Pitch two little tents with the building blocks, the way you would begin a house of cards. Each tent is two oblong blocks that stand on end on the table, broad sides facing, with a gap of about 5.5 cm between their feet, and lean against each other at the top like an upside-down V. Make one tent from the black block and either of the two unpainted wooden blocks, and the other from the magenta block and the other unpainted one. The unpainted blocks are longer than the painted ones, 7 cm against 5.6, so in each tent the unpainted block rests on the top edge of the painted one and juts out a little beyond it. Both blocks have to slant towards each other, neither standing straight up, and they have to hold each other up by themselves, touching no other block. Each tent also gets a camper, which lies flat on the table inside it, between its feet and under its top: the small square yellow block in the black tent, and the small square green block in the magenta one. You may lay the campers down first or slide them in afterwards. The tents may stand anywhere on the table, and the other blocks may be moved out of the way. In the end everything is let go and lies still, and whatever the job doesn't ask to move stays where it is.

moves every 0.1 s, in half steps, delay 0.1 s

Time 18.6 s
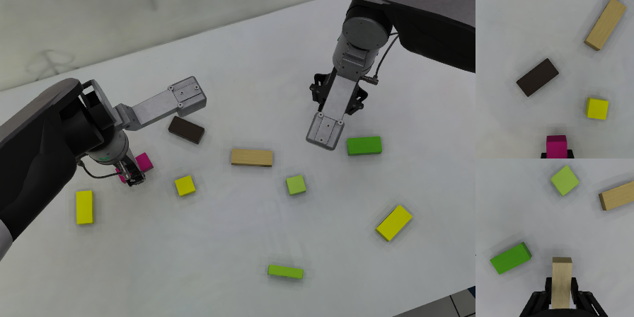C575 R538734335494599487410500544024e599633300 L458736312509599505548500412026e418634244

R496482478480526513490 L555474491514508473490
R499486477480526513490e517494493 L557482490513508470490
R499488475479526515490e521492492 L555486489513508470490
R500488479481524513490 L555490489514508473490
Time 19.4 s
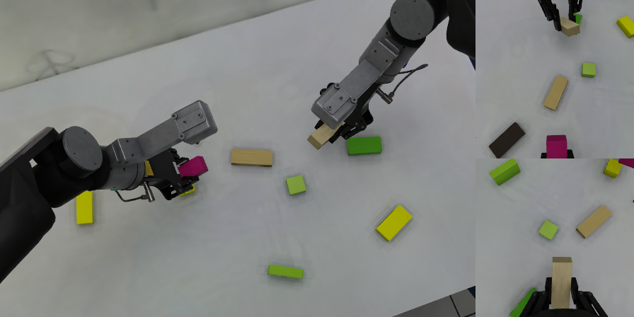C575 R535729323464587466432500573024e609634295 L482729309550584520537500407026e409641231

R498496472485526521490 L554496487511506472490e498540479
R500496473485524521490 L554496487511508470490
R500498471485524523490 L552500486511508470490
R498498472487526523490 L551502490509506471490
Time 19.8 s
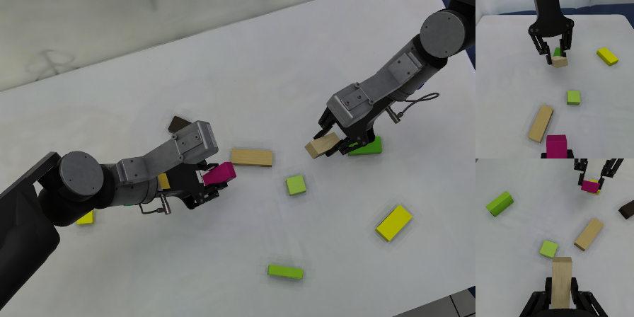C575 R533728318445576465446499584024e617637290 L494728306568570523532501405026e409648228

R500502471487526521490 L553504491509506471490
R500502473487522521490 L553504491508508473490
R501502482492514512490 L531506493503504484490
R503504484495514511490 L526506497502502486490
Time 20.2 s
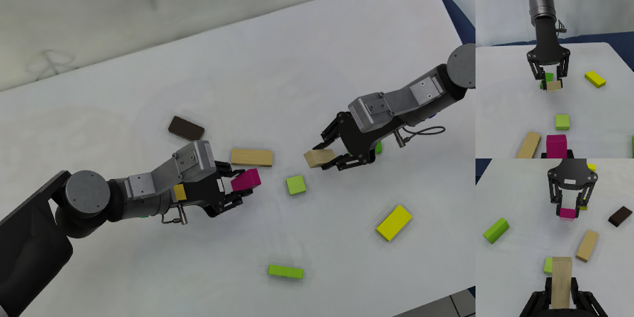C575 R532728312429563470461500592024e623639284 L503729304581554523527501404026e412655227

R496502484495514515490 L527504500505504485490
R501508482496514513490 L528508496504504487490
R500506487497510510490 L519504499503502490490
R499508489496506505490 L515506500
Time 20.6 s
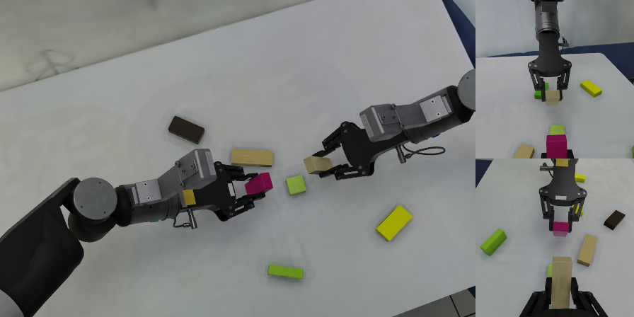C575 R532729309421556475470499595024e626640281 L508730303586546523525500403026e414659228

R495508494499506504490 L511506503501500496490
R495508494499504504490 L511504503
R496508493498504506490 L510506503503502497490
R495510494498504506490 L510504503
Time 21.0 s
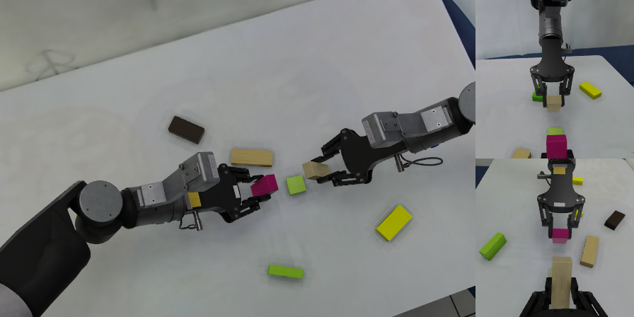C575 R530730308418552478474500596024e626641281 L511732303587543523525501403026e416661229

R497512495499504504490 L510506503
R498506499 L508502502
Le503510497
Le502508494
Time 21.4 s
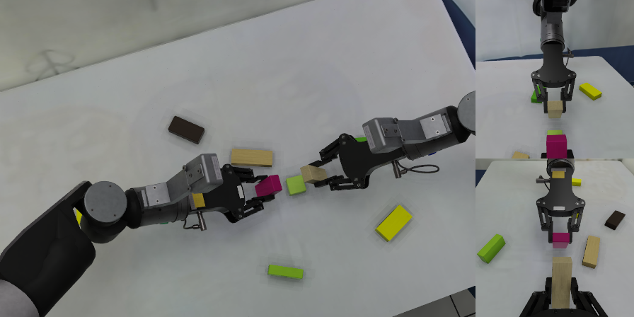C575 R530732307416551479475500597024e626642281 L512733303588543522524501403026e417662229

L499498504
L497498503
L497498503
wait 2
R494506498 L513504506
R490510497 L523510507501498498490
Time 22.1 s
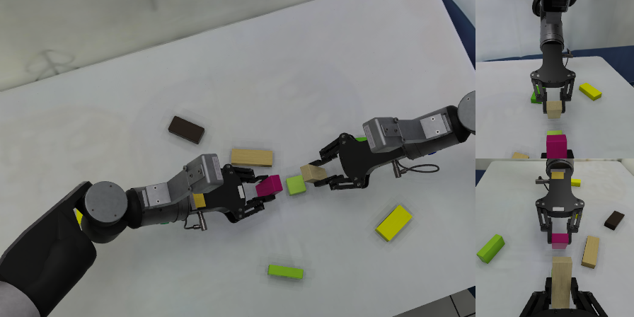C575 R530732307416550479476500597024e626642281 L512733303588543522524501403026e417664229

R492512493 L530510505
R493512496 L525510501
R495510496 L520508502
R495508496 L516508501
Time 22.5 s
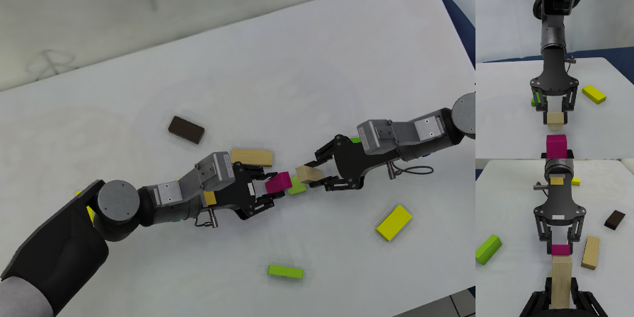C575 R528734307416550479476500597024e624644282 L517735305588542523525501403026e420665231

R497508497 L513508500
R497510495 L509510498
R497512495 L507514498
R497514495 L507514498
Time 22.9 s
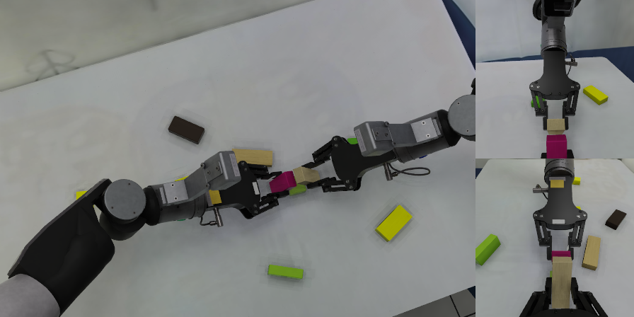C575 R527736307416550479476500597024e623644283 L518736305588542523525501403026e421666232

R499510498 L507512498
R501506498 L506506495
L504504495
R499502496 L504502495
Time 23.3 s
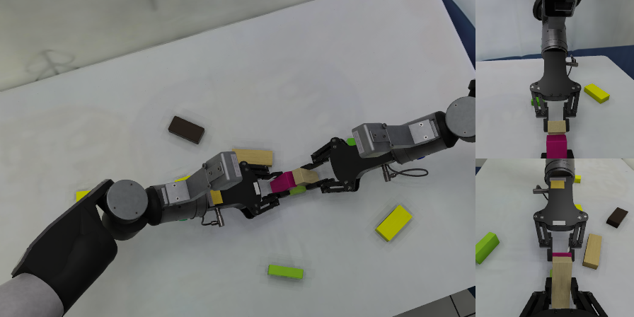C575 R527737307416550479476500597024e623645283 L519737305588542524525501403026e422667232

R499502496 L504502495
L504504495
L503502497
hold
hold
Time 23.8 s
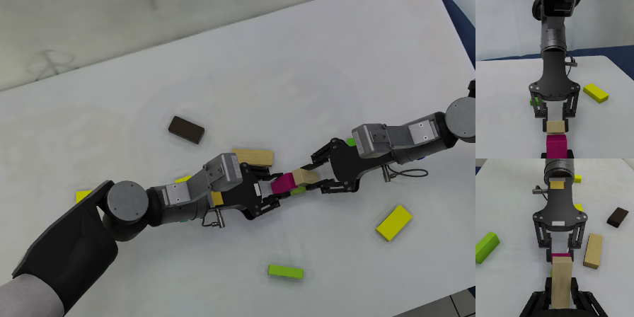C575 R527737306416550479476500597024e623645283 L519737305588542523525501403026e422667232

R500500500500498500520 L502500499500500500520
R500500500500498500520 L500500500500500500520
R499500502500500500514 L500500500500500500514
hold
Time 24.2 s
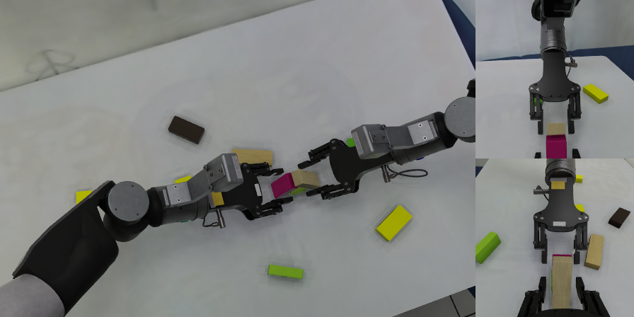C575 R527737306416550478475500597041e623645283 L519737305588542523525501403044e422667232

hold
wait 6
R521482506500500500508 L490492497
R541466510500500500508 L481484494
R535446521501506496506 L466474494
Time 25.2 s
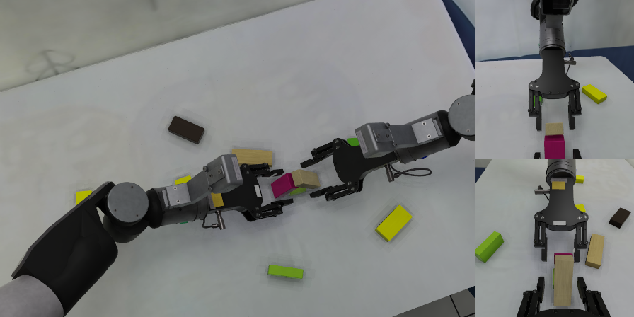C575 R530735306417550477474500597046e624644282 L518737304588542523525501403044e421667231

R516432524502508492500 L459466496
R504436520504506495500 L465470500
R475452520504512493500 L466472494498500506500
R452464521505518485500 L463470483497502511500
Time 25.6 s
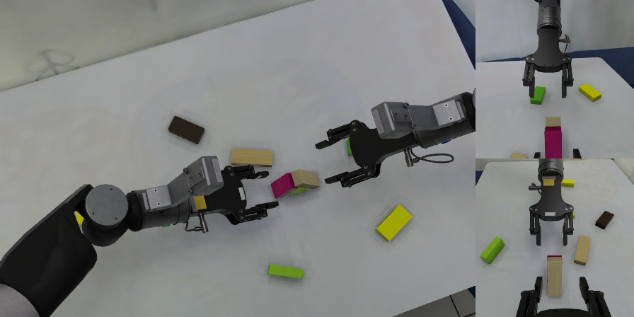C575 R532724311419556485482501598050e630637277 L511732301587544522525500403044e415662227

R443462516506514487500 L463470483498502512500
R438466519504514487500 L469480478500502515500
R434476520503518484500 L475488474497502518500
R437478515504514487500e479510523 L478488477497502516500
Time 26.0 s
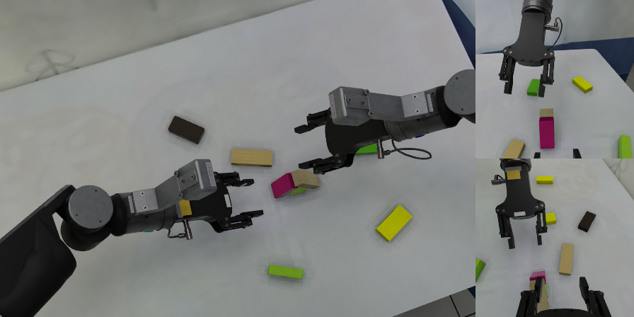C575 R520719316425566497496501600050e628636279 L505728296582553519523500403044e410656223

R438484513502514486500e471514529 L477488479499502516500
R433492515499518483500 L476492476496502520500
R436492510498514485500 L479492479497504516500
R435492514500514485500 L479492479499504516500e489486482
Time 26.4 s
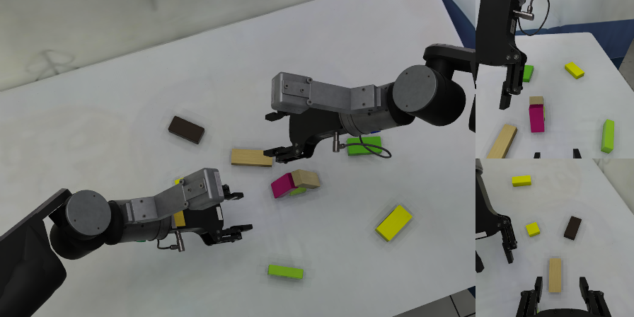C575 R508717320434575505509501600050e621638286 L501727291576563516521500402044e407651220

R432498519499518483500 L475496474496502520500e487486480
R437496515500512487500 L482490478498502514500
R439502515500512485500 L479492479500502515500
R437510523497518482500 L474494475497502518500
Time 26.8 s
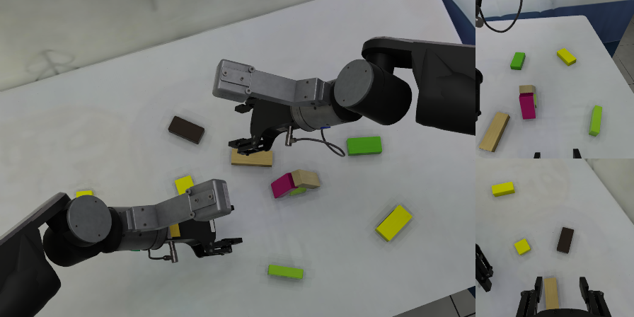C575 R498717323443581511520500598050e610640294 L498727286568572514519500402044e405648218

R437508515498514487500e422532529 L478494477497502516500
R443516514498514487500e423534521 L480492482500504515500
R448524512493514488500 L482494482498502512500
R453522511495512488500 L483494487499502510500
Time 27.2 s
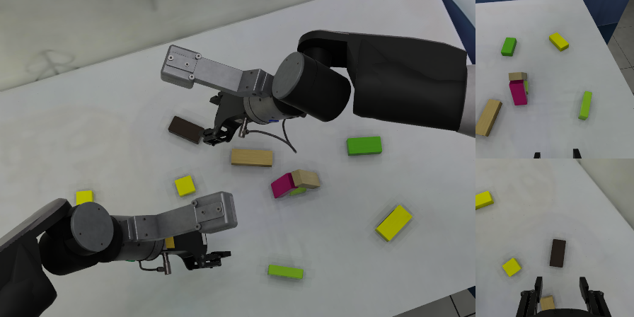C575 R486721327455588515533500595050e593645300 L493727281559580511518500402044e404645216

R463518512497510491500 L486496490500502508500
R476512503499506496500 L491496495
R486512504499504496500 L493498496499500504500
R488516505497504495500e473490507 L493498496
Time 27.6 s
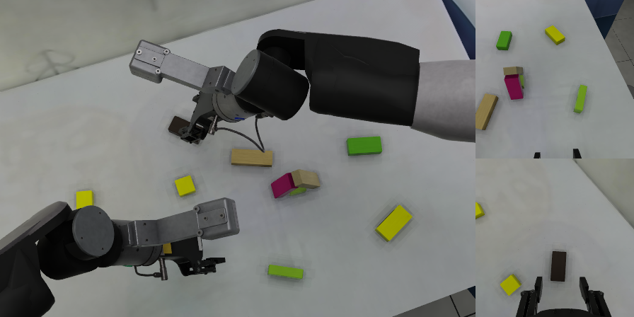C575 R481723329460590516538500593050e584647301 L491727279556582510517500401044e403643215

R486516506e473486507 L495496496501500504500
R489510507501502496500 L492496498
R493510504501504498500 L494496498
R493510504501504498500 L494498500501500502500
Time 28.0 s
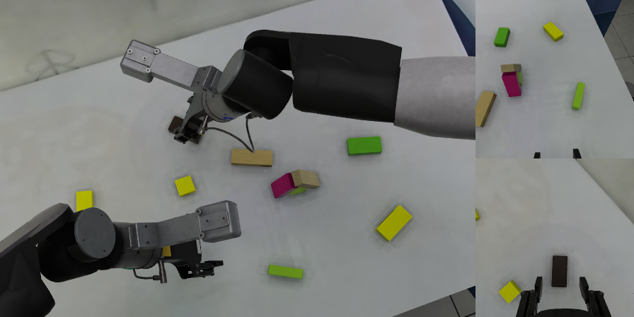C575 R478726330463591516540500592050e579646302 L491726278555583509517500401044e403643215

R493512504 L494498498
R493510504499502498500e480488504 L494498498499500504500
R495508503e484484504 L494498500
R499500504 L499496502
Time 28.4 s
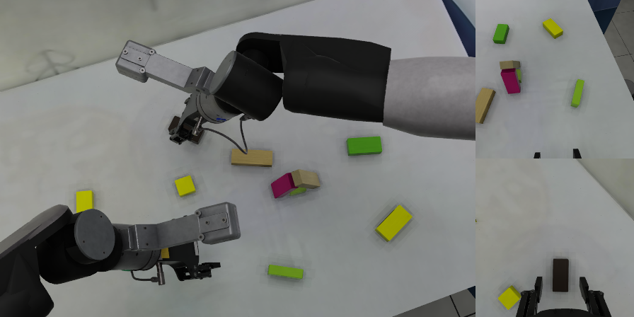C575 R477728330464592516542501591050e576646302 L490727278553584509517500401044e403642215

hold
hold
hold
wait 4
R500524500
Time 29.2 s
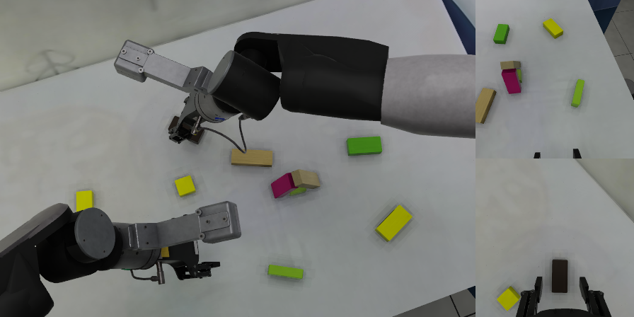C575 R477728330464592516542500591050e575645303 L490726278553584509517500401044e403642215

R500544500
R501550496
R501534496
R499528498
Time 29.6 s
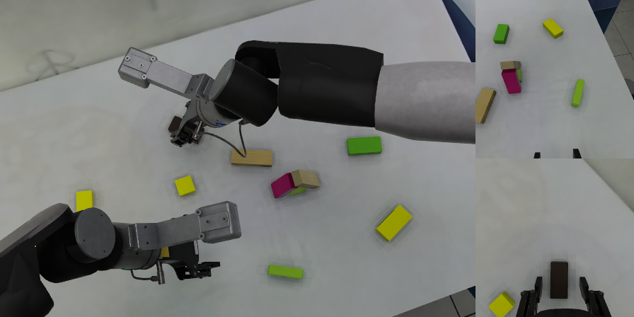C575 R477736330464592516542500591050e574648302 L490726278553584509517500401044e403642215

R499526498
R499524496
R501518498
R501516498
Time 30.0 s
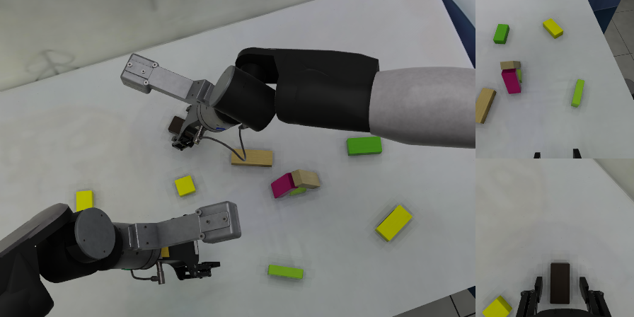C575 R477739330464592516542500591050e573650302 L490726278553584509517500401044e403642215

R501516498
R499516498
R499514498
R499510498
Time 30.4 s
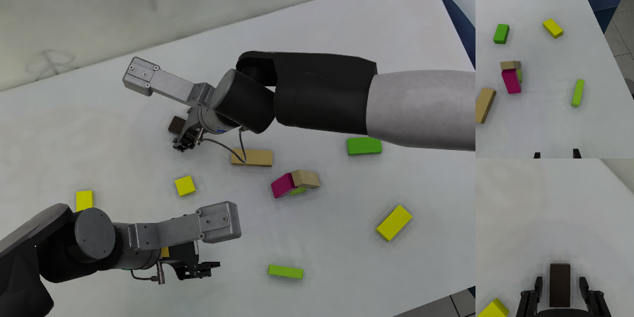C575 R477742331464592516542500591050e573651301 L490726278553584509517500401044e403642215

R499506498500500500469
R499504498500500500469
R499502498501500498480
R498502499501500498492
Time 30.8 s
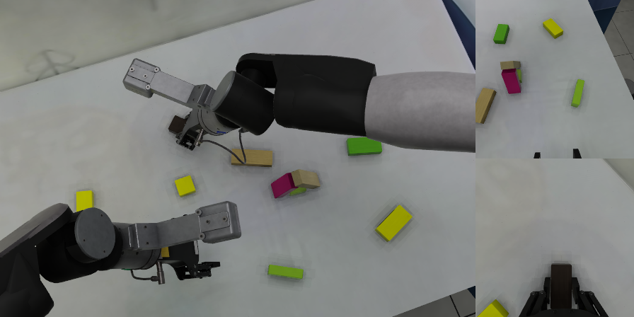C575 R477743330465592517542500591027e572651301 L490726278553584509517500401044e403642215

R499502498498500499492
R501502498498500499492
hold
hold
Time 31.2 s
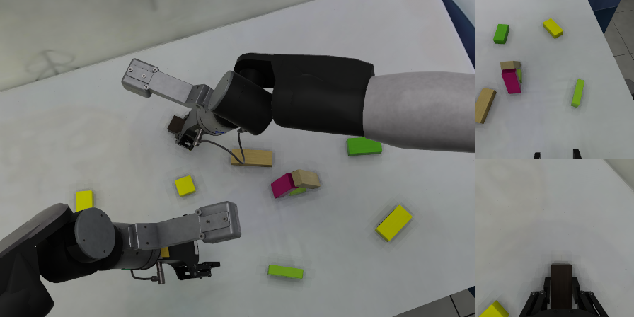C575 R476743330465592516542500591027e573650301 L490726278553584509517500401044e402642214

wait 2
R502476494500498500490 L492498493499502502500
R503452489500496500490 L484498489498502506500
R504442472501488502490 L475498484500500508500
R507448454501480502490 L472496481499500510500
R509458450502480501490 L472496481499500510500
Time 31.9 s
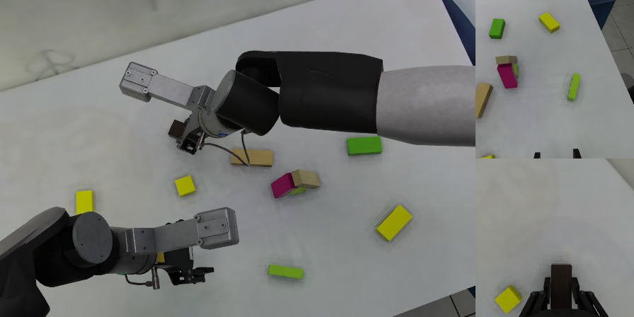C575 R478736325464592513536500593027e576648302 L487726275549587508515500401044e402640213

R510472447502478501490 L470494481499502510500
R513482437501476502490 L466494475498502512500
R514488439502478501490 L468494480498502512500
R512494439502478501490 L469494478499502510500
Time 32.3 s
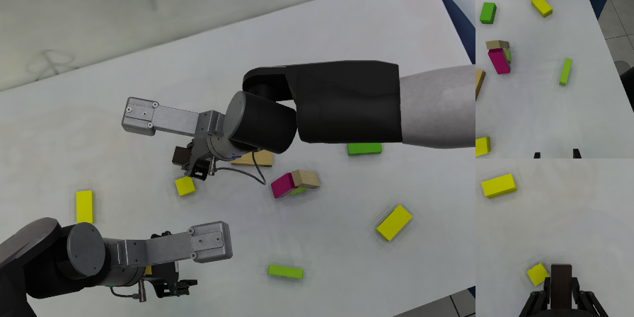C575 R480731312463592508521500598027e581644303 L481725270542590506514500401044e401637209

R511500434499474502490 L465494477498500512500
R513502437499476502490 L467496478498500512500
R512514447502480501490 L474494482499502510500
R508524452500482500490 L476496482500500508500
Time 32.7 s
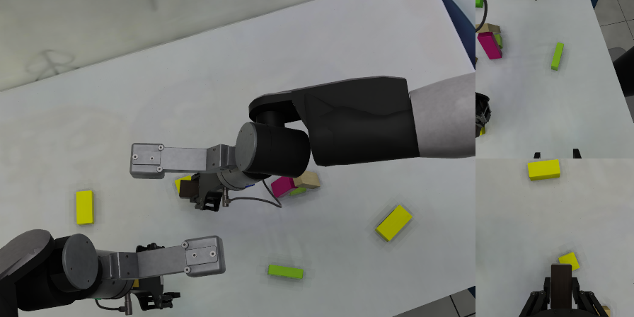C575 R483733299461592502502499600027e584643302 L474724265534594504513500401044e400635205

R508526459498486499490 L479496487500500506500
R504518466499488502490e503516497 L483496489500500506500
R501510477499492502490e505514497 L489498495
R500514485 L493498494
